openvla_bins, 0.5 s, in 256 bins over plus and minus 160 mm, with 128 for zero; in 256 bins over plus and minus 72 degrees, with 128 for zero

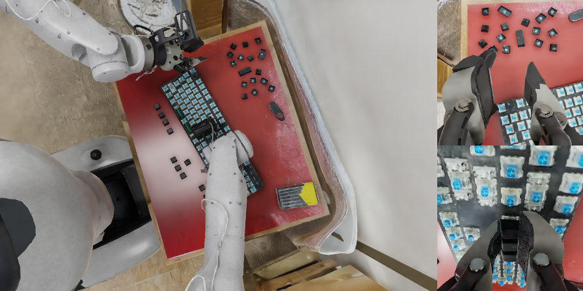R 25 35 1030, 1 7 100, 85 -53 3, 14. L -48 -238 875, 79 -18 58, 28 96 -8, 23. Camera 1068, 0 -7 -100

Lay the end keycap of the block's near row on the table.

128 127 107 128 128 128 6 128 128 128 128 128 128 48
